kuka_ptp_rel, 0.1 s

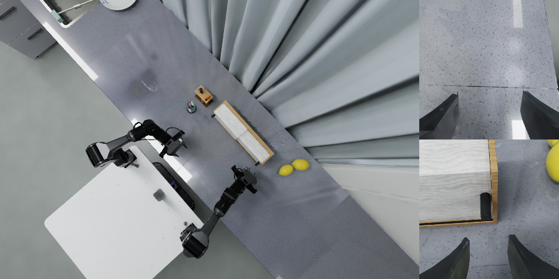R joints 10 99 -76 -18 23 28, 483 -235 107, 76 0 -65, -1 -100 -1, 29. L joints -11 85 -67 -47 67 85, 283 87 115, 10 -69 -71, -99 -12 -2, 55. Camera 358 -55 1299, 6 7 -100, 75 -66 0

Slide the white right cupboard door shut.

R: PTP_REL {A1 -0.18, A2 -0.70, A3 0.68, A4 0.63, A5 -0.31, A6 -1.00}
R: GRIP(29.8)
L: GRIP(55.5)
